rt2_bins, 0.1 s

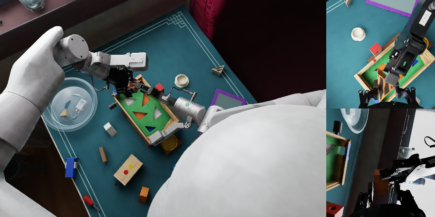R 379 -18 214, 85 46 -26, 15 26 95, 40. L 407 3 214, -26 -43 -87, -86 51 0, 29. Camera 124 56 916, 22 -14 -97, -52 -86 0

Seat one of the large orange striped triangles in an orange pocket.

0 123 118 126 129 135 124 112 128 129 128 129 127 128 185
